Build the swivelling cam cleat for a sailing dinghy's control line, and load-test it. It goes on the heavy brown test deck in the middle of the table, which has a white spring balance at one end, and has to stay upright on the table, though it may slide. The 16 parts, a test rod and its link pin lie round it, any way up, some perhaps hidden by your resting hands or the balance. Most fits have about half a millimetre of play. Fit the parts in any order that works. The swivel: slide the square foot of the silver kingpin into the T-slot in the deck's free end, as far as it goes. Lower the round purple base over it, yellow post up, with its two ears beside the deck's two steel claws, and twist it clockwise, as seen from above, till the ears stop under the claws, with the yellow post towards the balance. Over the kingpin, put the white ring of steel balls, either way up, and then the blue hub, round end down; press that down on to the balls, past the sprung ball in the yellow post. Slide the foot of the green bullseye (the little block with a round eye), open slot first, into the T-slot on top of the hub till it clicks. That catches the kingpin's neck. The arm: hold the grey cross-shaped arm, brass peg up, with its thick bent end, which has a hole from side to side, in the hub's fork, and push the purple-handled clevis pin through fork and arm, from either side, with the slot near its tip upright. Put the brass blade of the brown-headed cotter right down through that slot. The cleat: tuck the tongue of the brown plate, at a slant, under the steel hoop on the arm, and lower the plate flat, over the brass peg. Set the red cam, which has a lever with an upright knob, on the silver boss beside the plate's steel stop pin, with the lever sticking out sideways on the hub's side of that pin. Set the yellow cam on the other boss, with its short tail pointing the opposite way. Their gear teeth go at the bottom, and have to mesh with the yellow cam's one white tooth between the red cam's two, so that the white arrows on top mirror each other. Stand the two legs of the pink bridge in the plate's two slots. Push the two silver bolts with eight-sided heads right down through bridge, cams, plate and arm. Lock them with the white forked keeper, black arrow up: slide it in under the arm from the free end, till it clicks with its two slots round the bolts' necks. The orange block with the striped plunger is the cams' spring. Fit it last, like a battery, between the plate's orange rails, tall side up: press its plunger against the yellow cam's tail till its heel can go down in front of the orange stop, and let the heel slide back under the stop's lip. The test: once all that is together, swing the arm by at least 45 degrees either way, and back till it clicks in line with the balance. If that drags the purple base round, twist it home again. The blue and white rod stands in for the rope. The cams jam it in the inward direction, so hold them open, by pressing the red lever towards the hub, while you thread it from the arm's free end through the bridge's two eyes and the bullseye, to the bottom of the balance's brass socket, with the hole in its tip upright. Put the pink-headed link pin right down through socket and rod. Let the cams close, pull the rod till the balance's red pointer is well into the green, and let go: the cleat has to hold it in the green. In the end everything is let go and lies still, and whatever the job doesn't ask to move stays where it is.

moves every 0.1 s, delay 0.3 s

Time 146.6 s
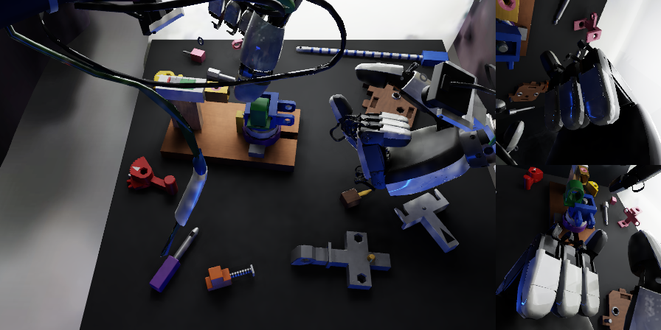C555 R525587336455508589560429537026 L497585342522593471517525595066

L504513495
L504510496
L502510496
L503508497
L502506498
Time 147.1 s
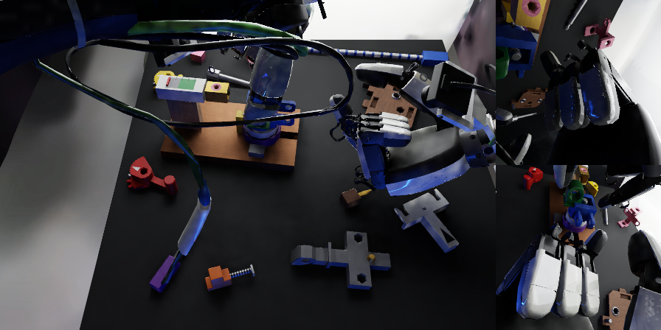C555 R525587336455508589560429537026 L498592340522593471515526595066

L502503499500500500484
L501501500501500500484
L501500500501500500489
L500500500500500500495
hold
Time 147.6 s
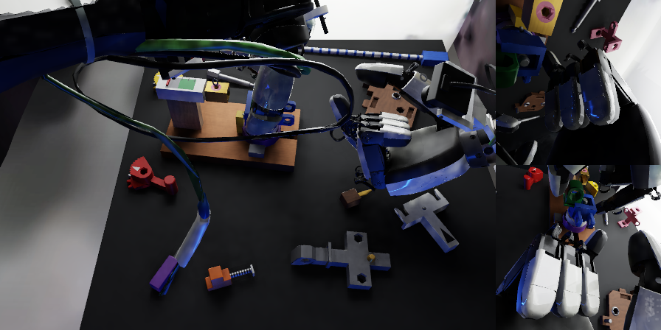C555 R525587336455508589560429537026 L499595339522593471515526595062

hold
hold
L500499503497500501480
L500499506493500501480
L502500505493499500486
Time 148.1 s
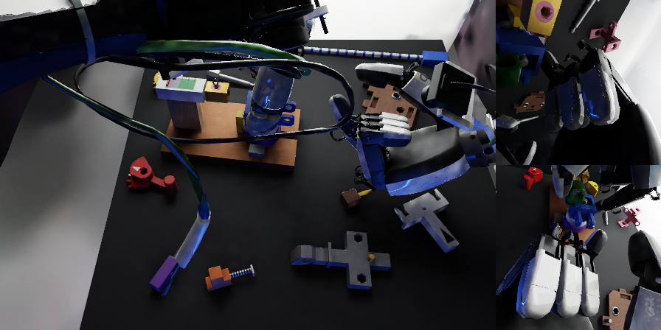C555 R525587336455508589560429537026 L499595339522593471514526595055

L502500504492498501461
L501500505490498502464
L503500503493498500468
L502500501497498500468
L501500500499499500468
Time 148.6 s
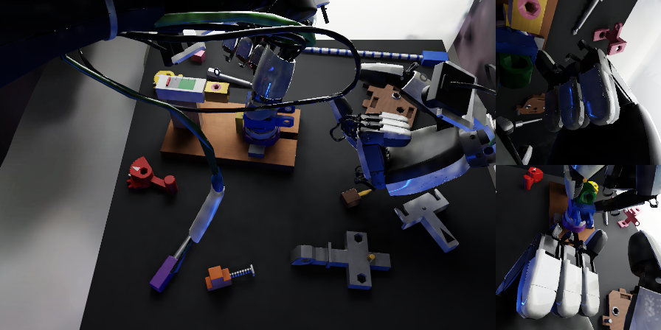C555 R525587336455508589560429537026 L499595341519590460516537591036

hold
hold
hold
L501501499499506500490
L502502498499513500490
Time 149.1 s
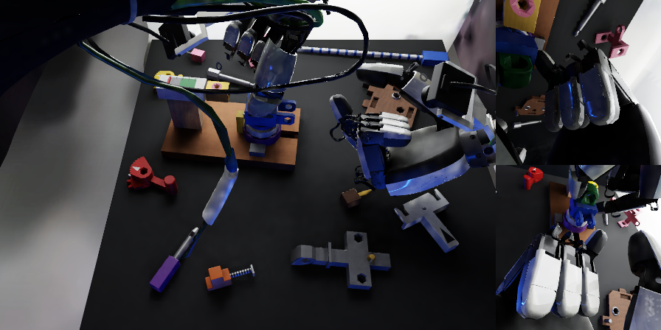C555 R525587336455508589560429537026 L499595342519589458515539591036

L502502498500516499490
L502501499500516498490
L501500500500517498490
L500500500500517499490
L499501501500516499490
L498501502500516499490
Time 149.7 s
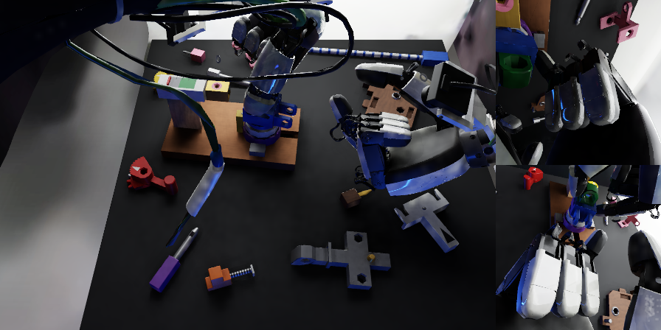C555 R525587336455508589560429537026 L499595342508589455535540585036

L499500501500509499490
L500500500
hold
hold
L500500500500500500517
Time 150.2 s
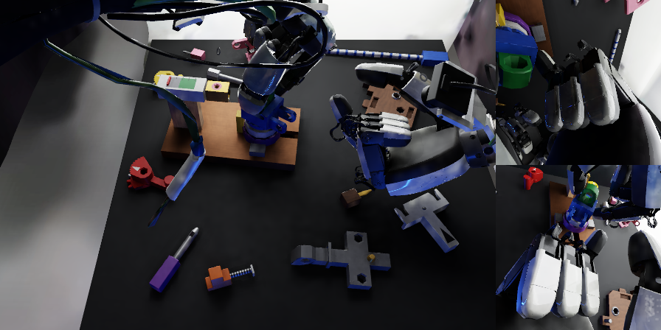C555 R525587336455508589560429537026 L500595342498589454555540574036

L500500500500500500517
L500500501500500500514
L499500501501500500508
L499500501501500500507
L499500501500500501506
L499500500500500501505
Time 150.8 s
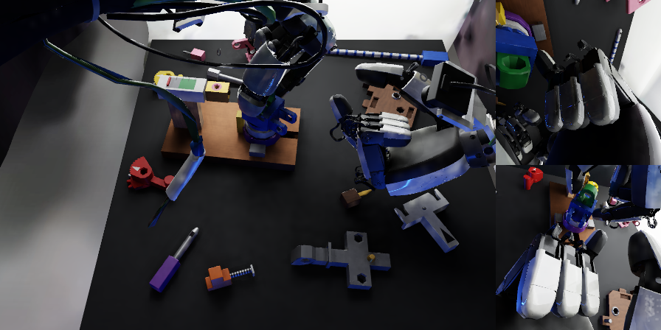C555 R525587336455508589560429537026 L500595342499588453554540574041

hold
L501496502
L501492504
L502482509
L502472515
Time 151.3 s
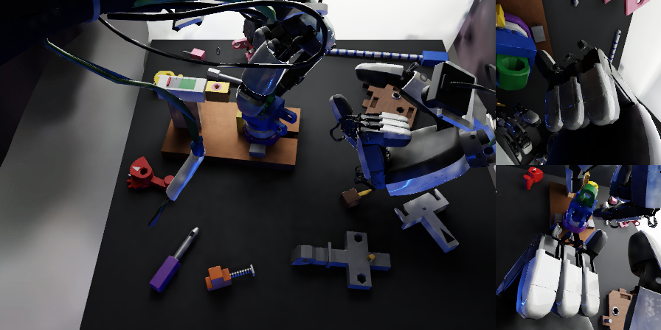C555 R525587336455508589560429537026 L500595342498589454554540574043

L503478512
L503490505
L502499499
hold
hold
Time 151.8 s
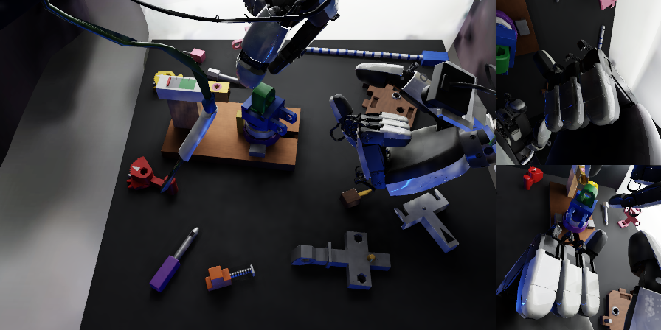C555 R525587336455508589560429537026 L500587346498589454554539574043

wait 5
R509490499 L500485501500499499536
R519480499 L500469502501497497536
R533468500 L500452497503494494528
R541460501 L500443491505492492516
R531471502 L497454480505491491510
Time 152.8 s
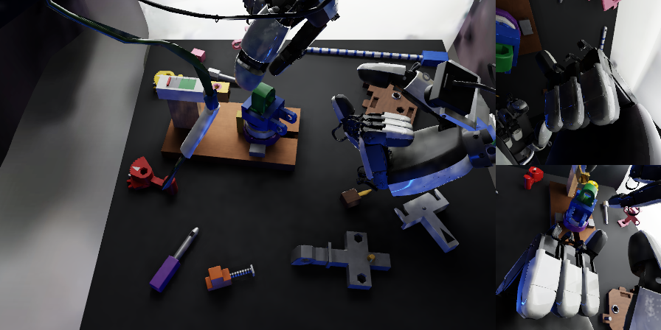C555 R527585335454509589560430538026 L500584345499588452553541574063

R517485502 L495468473505490490507
R505496501 L494481475504493493505
L493492471504493494500
L496497467505490492500
L496499473504494494500
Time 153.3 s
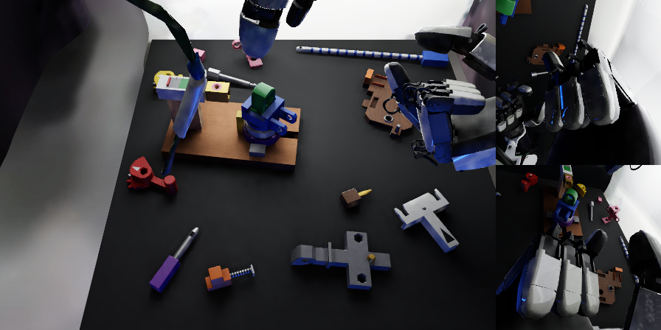C555 R539574336456509589560429537026 L502566338519589459546528584075

L496504473504495495500
L499509468504492493500
L497509474503495496500
L499513472502496496500
L502515471503493494500
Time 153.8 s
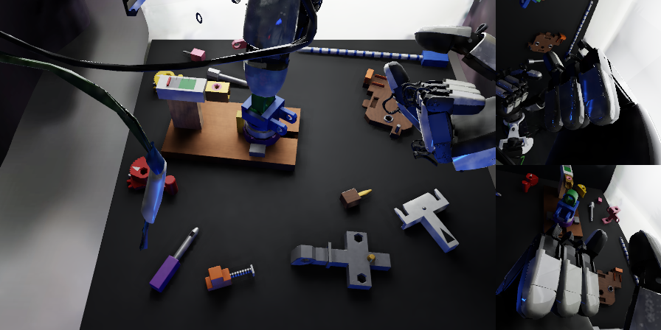C555 R538574336456508589560429537026 L503565325537588469535517592075

L498514477503495497500
L502517475502496497500
L505520475503494495500
L502519477502496497500
L504522477501497498500
